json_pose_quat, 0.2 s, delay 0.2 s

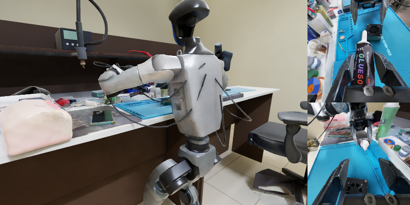R 251 -51 99, 26 91 -31, 96 -28 -1, 58. L 281 34 84, -8 -85 -53, -97 18 -15, 37. Camera -399 493 191, 77 -60 -21, -61 -79 0
{"right": {"position": [0.251, -0.051, 0.099], "rotation": [0.355, -0.649, -0.486, -0.466], "gripper": 0.058}, "left": {"position": [0.281, 0.034, 0.084], "rotation": [0.329, 0.531, -0.694, 0.358], "gripper": 0.037}}

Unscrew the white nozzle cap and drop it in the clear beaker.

{"right": {"position": [0.257, -0.048, 0.103], "rotation": [0.363, -0.641, -0.484, -0.472], "gripper": 0.038}, "left": {"rotation": [0.330, 0.530, -0.694, 0.358], "gripper": 0.030}}
